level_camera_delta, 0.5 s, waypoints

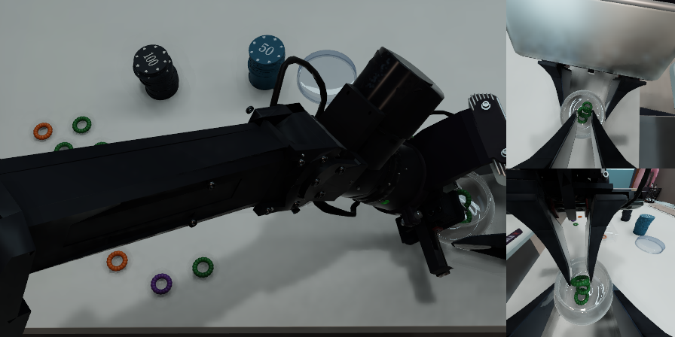R 160 661 286, -93 36 1, 0 0 100, 74. L 146 632 281, 65 75 12, 19 -1 -98, 21. Camera 685, -6 89 45, 100 7 0

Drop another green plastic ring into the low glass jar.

R500500500499501500459 L502497502501500499504
